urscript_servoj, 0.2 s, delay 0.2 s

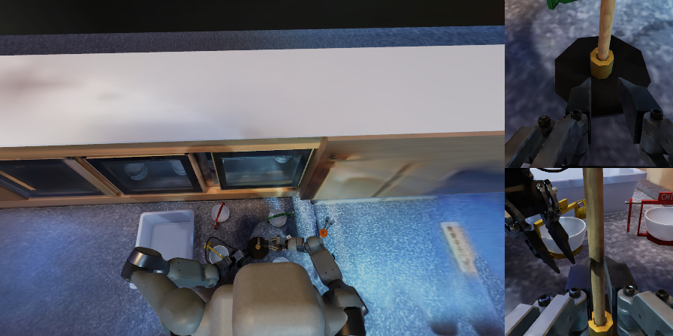R joints -60 67 7 60 11 31 -66, 333 -23 133, 13 96 -25, 99 -13 0, 12. L joints 17 -45 95 -92 -51 -19 -23, 299 42 92, 45 -65 -61, -82 -57 0, 22. Camera 37 43 1508, 50 -3 -87, -5 -100 1
servoj([-1.0532, 1.1720, 0.1271, 1.0508, 0.1836, 0.5339, -1.1577]) # right
rq_move(225) # right
servoj([0.2996, -0.7833, 1.6606, -1.6109, -0.8930, -0.3354, -0.4075]) # left
rq_move(199) # left

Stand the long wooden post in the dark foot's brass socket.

servoj([-0.9919, 1.1818, 0.1046, 0.9879, 0.1994, 0.5584, -1.2275]) # right
rq_move(233) # right
rq_move(198) # left
